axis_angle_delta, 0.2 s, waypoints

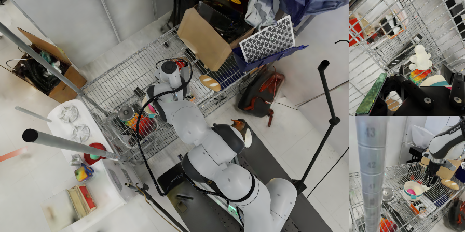R 687 -4 26, 0 0 -100, -86 51 0, 75. Camera 313 212 1271, 19 -13 -97, -54 -84 0

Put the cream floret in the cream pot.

position: -0.2 -0.2 -0.1; rotation: -0.10 0.99 0.12 0.2
